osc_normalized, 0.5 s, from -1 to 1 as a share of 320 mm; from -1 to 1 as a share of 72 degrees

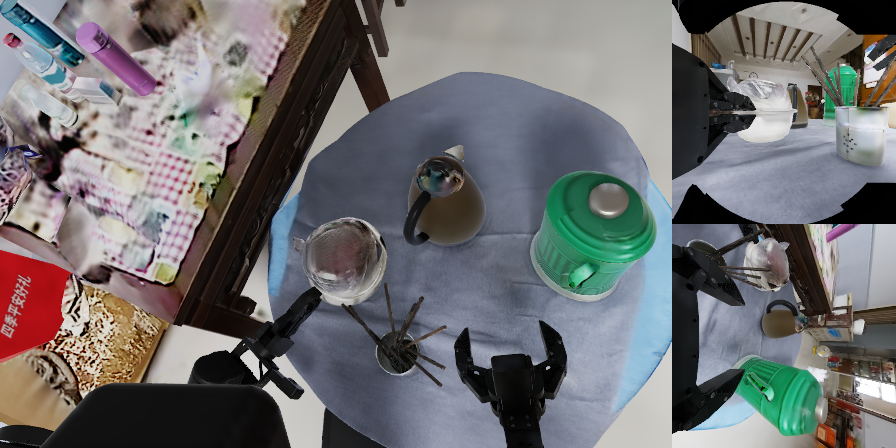R 278 -216 236, 82 13 -55, 16 -99 0, 108. L 336 178 87, 78 -62 -5, -4 2 -100, 8. Camera 149 -210 1062, 32 33 -89, 10 -95 -31

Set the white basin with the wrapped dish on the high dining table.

[0.000, 0.000, 0.000, 0.000, 0.000, 0.000, -1.00, -0.003, -0.001, 0.017, 0.000, 0.000, 0.000, 1.00]
